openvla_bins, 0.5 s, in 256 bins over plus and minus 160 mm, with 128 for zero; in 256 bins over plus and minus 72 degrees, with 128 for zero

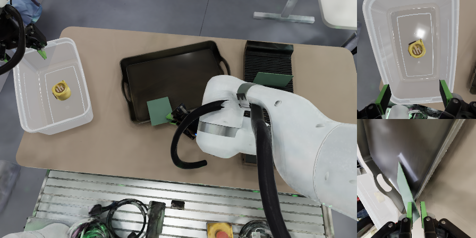R -22 -2 778, -66 -15 74, 39 77 51, 13. L -427 -169 655, -1 37 93, 94 -32 14, 83. Camera 762, 0 -37 -93

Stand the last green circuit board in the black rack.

125 120 121 128 129 128 1 128 128 128 128 128 128 253
